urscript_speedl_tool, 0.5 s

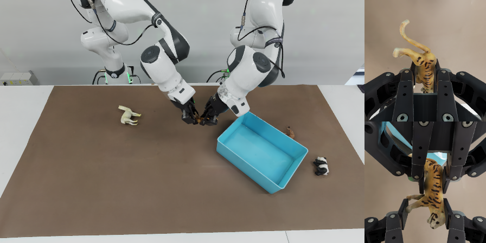R 71 696 528, 48 88 -4, -7 -1 -100, 51. L 103 695 515, -42 91 3, -10 -1 -100, 28. Camera 883, 2 81 59, 100 -2 0

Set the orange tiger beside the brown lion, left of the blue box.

speedl(in_tool([0.001, 0.001, 0.000, 0.02, 0.00, 0.00]), a=5) # right
rq_move(0) # right
speedl(in_tool([-0.001, -0.001, 0.000, 0.00, 0.00, 0.00]), a=5) # left
rq_move(255) # left
